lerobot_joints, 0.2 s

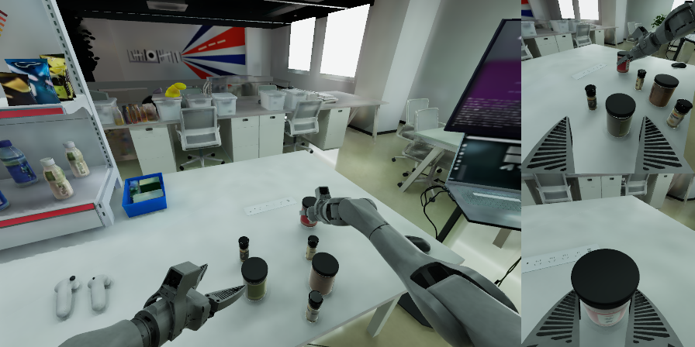R joints -15 -19 -27 -65 41 -42 -16, 796 -215 84, 75 3 -66, 5 -100 0, 87. L joints 96 17 -5 -154 -5 45 -21, 406 121 178, 76 -41 -51, -47 -88 0, 119. Base. Camera 46 26 716, 87 -1 -49, 0 -100 1
{"right_j1.pos": -15.0, "right_j2.pos": -19.3, "right_j3.pos": -27.0, "right_j4.pos": -65.4, "right_j5.pos": 40.6, "right_j6.pos": -42.0, "right_j7.pos": -16.2, "right_grip.pos": 72, "left_j1.pos": 96.3, "left_j2.pos": 16.7, "left_j3.pos": -5.0, "left_j4.pos": -153.6, "left_j5.pos": -4.9, "left_j6.pos": 45.5, "left_j7.pos": -20.9, "left_grip.pos": 99, "forward.pos": 0.0, "left.pos": 0.0, "turn_left.pos": 0.0}

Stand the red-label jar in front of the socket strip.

{"right_j1.pos": -11.7, "right_j2.pos": -16.2, "right_j3.pos": -28.6, "right_j4.pos": -58.4, "right_j5.pos": 39.2, "right_j6.pos": -39.0, "right_j7.pos": -15.0, "right_grip.pos": 45, "left_j1.pos": 92.5, "left_j2.pos": 18.8, "left_j3.pos": -3.6, "left_j4.pos": -151.7, "left_j5.pos": -5.1, "left_j6.pos": 47.6, "left_j7.pos": -22.1, "left_grip.pos": 99, "forward.pos": 0.0, "left.pos": 0.0, "turn_left.pos": 0.0}
